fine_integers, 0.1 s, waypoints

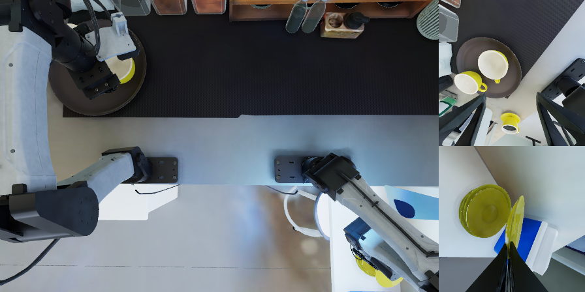R -286 -481 139, -50 -58 -65, -40 -51 76, 4. L 208 261 474, 10 6 -99, -87 -49 -12, 80. Camera -4 -5 997, 10 3 -99, 0 -100 -3
-28585,-48054,13879,21701,-7742,-3905,422,20838,26113,47439,-26219,15322,-790,8041

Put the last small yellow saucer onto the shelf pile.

-27220,-48363,13591,21773,-7152,-3309,0,20835,26057,47442,-26275,15332,-724,8011
